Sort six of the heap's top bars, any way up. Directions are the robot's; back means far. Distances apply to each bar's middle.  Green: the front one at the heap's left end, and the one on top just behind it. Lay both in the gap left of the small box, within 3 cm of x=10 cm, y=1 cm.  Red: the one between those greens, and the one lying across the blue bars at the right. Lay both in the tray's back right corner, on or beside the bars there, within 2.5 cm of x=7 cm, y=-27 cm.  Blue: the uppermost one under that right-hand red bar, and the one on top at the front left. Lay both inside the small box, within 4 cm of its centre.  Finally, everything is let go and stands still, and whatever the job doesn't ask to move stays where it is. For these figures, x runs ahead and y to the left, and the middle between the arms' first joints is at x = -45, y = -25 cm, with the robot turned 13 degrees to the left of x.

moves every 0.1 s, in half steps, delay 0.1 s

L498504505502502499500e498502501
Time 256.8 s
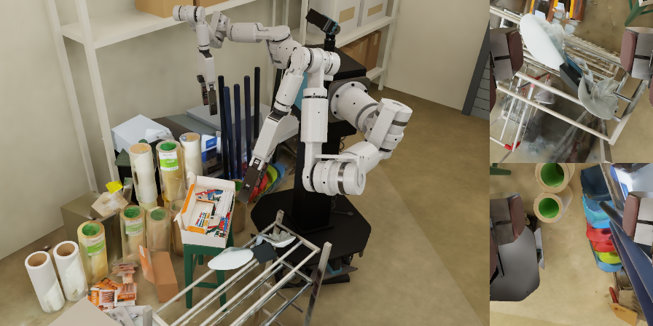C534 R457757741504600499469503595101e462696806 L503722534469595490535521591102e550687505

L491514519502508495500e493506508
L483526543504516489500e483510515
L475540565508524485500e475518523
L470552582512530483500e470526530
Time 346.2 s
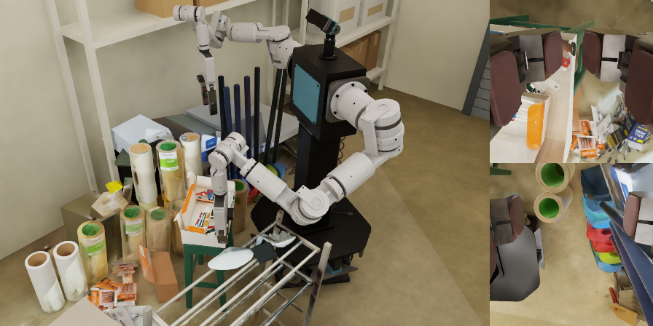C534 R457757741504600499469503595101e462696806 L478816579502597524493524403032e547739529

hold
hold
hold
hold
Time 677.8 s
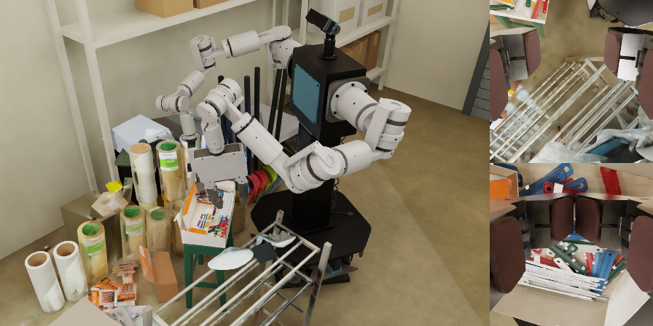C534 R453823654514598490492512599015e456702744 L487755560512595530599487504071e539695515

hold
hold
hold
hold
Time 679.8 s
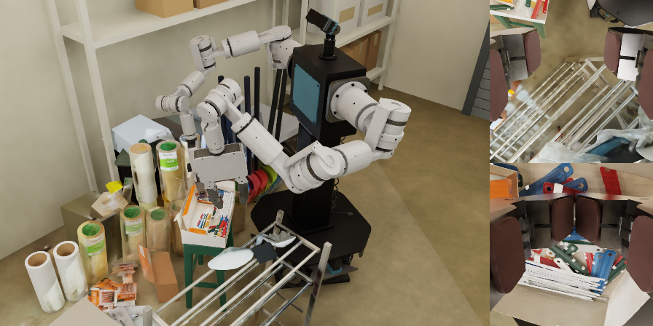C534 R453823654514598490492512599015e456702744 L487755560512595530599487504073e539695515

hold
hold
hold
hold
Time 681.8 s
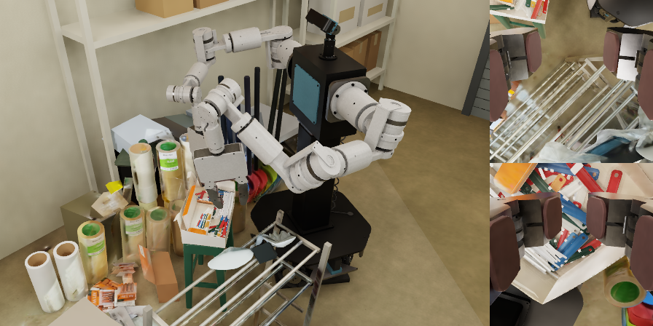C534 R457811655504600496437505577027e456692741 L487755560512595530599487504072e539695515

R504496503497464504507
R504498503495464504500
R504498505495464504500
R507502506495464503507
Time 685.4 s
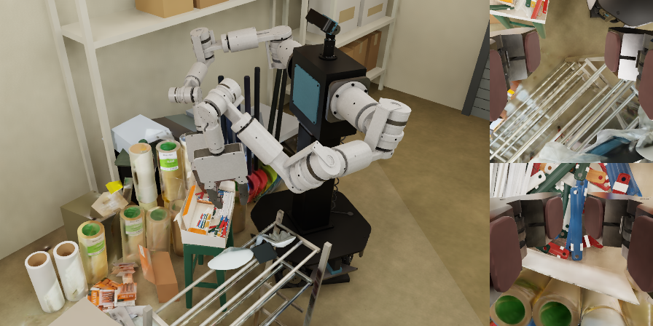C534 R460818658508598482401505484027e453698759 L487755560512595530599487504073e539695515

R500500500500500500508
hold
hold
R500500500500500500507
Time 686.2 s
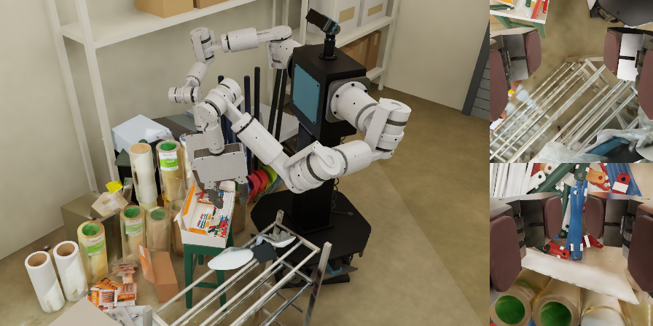C534 R460818658508598482401505484032e453698759 L487755560512595530599487504070e539695515

hold
R500500500500500500507
hold
hold
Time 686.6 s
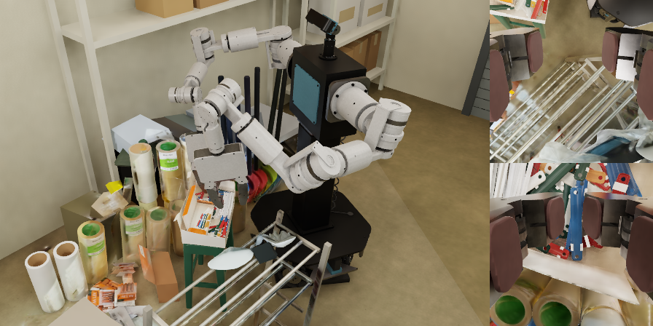C534 R460818658508598482401505484028e453698759 L487755560512595530599487504070e539695515

R500500500500500500506
hold
hold
R500500500500500500506
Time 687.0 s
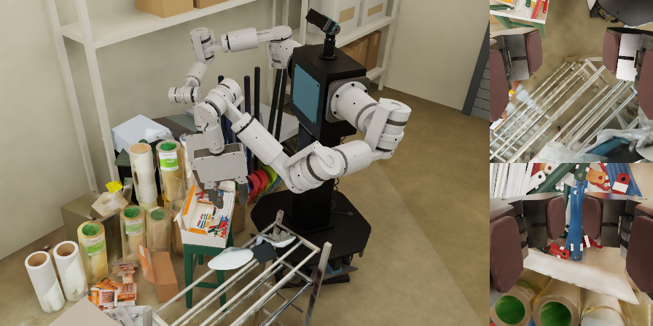C534 R460818658508598482401505484030e453698759 L487755560512595530599487504071e539695515

hold
hold
R500500500500500500506
hold
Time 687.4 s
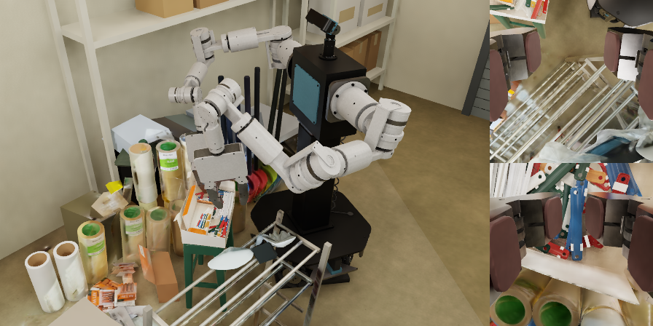C534 R460818658508598482401505484030e453698759 L487755560512595530599487504073e539695515

hold
R500500500500500500506
hold
hold
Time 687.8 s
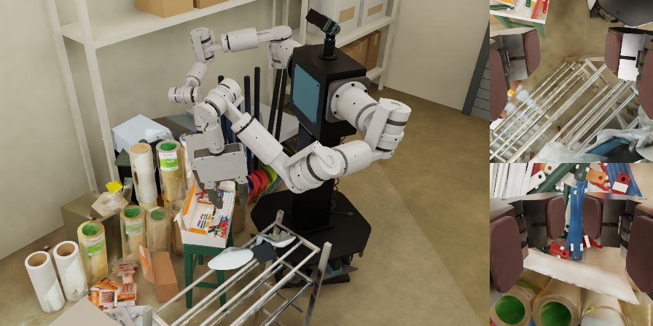C534 R460818658508598482401505484027e453698759 L487755560512595530599487504072e539695515

R499500498500500500506
hold
hold
R500498500500500500506
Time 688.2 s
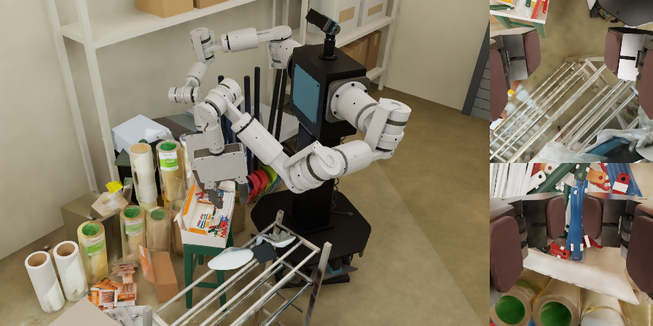C534 R460818658508598482401505484030e453698759 L487755560512595530599487504071e539695515

hold
hold
R500500500500500500506
hold
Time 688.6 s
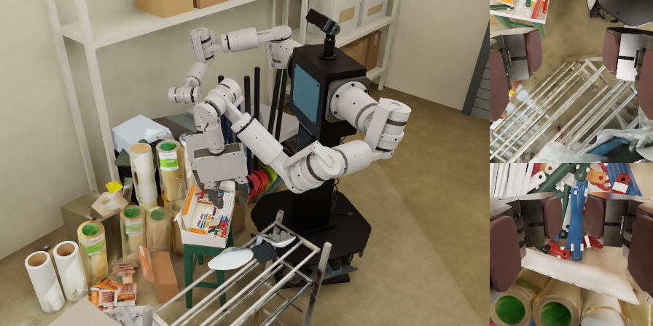C534 R460818658508598482401505484030e453698759 L487755560512595530599487504070e539695515

hold
R500500500500500500506
hold
R500500500500500500505
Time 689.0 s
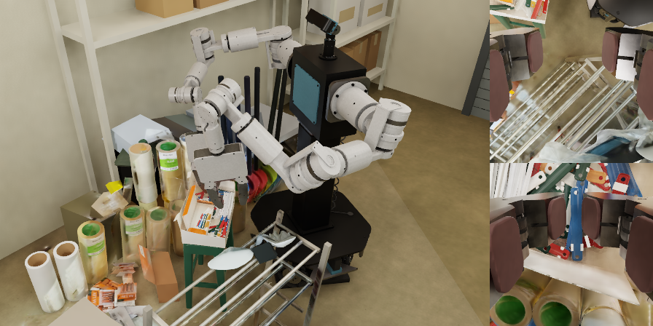C534 R460818658508598482401505484027e453698759 L487755560512595530599487504071e539695515

R500500500500500500505
hold
R500500500500500500506
hold
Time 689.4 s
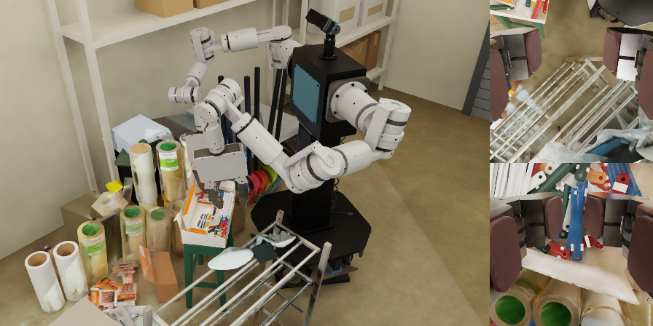C534 R460818658508598482401505484032e453698759 L487755560512595530599487504072e539695515

hold
R500500500500500500506
hold
hold
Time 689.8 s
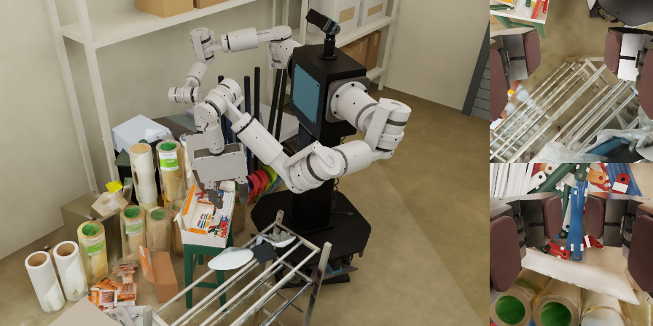C534 R460818658508598482401505484028e453698759 L487755560512595530599487504073e539695515

R500500500500500500506
hold
hold
R500500500500500500506
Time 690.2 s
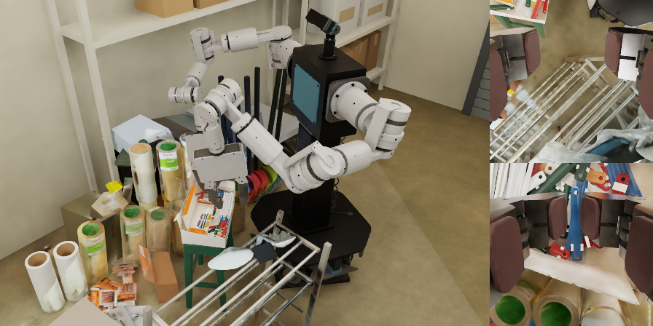C534 R460818658508598482401505484028e453698759 L487755560512595530599487504073e539695515

hold
hold
R500500500500500500506
hold
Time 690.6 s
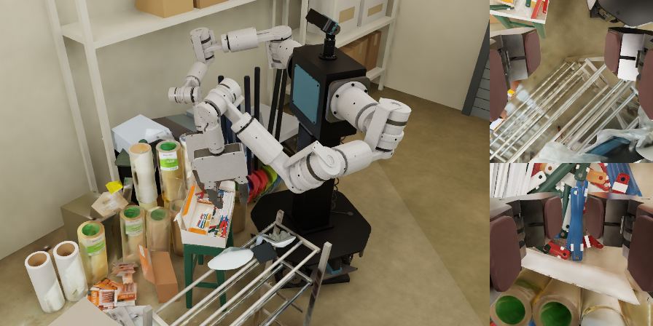C534 R460818658508598482401505484033e453698759 L487755560512595530599487504071e539695515

hold
R500500500500500500506
hold
hold
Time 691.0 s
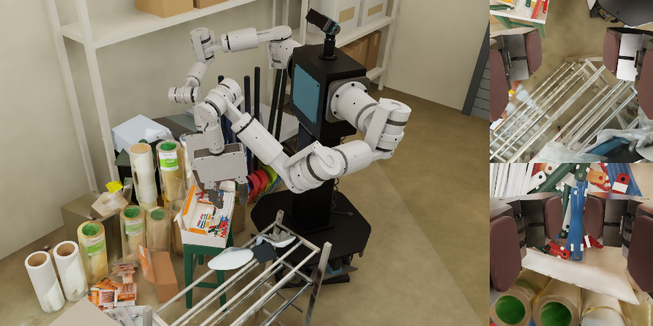C534 R460818658508598482401505484027e453698759 L487755560512595530599487504069e539695515

R500500500500500500507
hold
hold
R500500500500500500507
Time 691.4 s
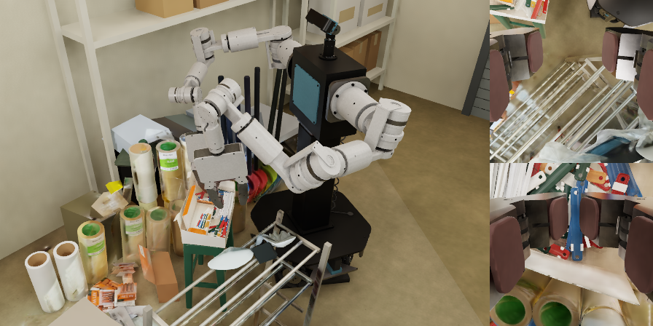C534 R460818658508598482401505484028e453698759 L487755560512595530599487504071e539695515

hold
hold
R500500500500500500507
hold
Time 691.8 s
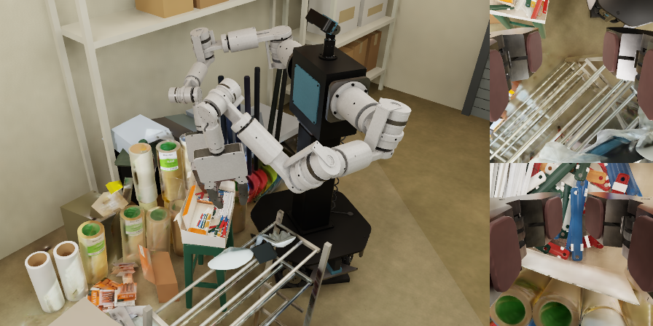C534 R460818658508598482401505484031e453698759 L487755560512595530599487504072e539695515

hold
R500500500500500500508
hold
hold
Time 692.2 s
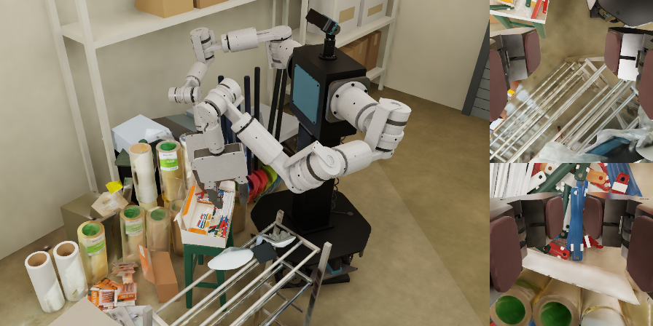C534 R460818658508598482401505484028e453698759 L487755560512595530599487504073e539695515

R500504500500500500507
R500508500
R501508502500498500500
R500508500500498500506
